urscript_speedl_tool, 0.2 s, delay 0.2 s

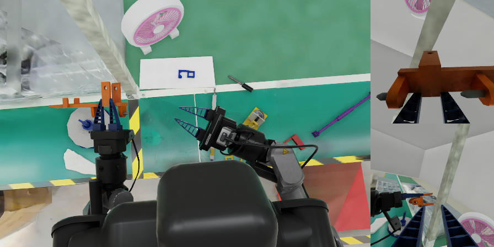R -11 816 163, -92 -15 36, 39 -28 88, 28. L -226 868 207, -3 -22 97, -91 41 6, 28. Camera 1147, 0 99 17, 100 0 0

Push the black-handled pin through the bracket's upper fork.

speedl(in_tool([0.000, 0.000, 0.000, 0.00, 0.00, 0.00]), a=5) # right
rq_move(183) # right
speedl(in_tool([0.048, 0.025, 0.003, -0.31, 0.11, -1.57]), a=5) # left
rq_move(255) # left
